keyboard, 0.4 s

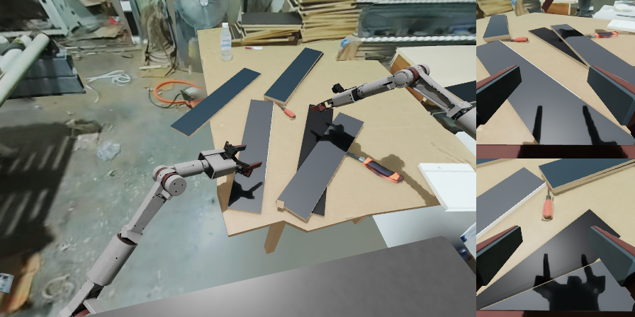R 328 572 727, -36 74 57, 85 -1 53, 78. L 52 591 488, 76 39 52, 57 1 -82, 78. Base. Head -12 52. Camera 696, 0 78 63, 100 0 0

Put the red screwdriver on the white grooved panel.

B 16 12 0.7
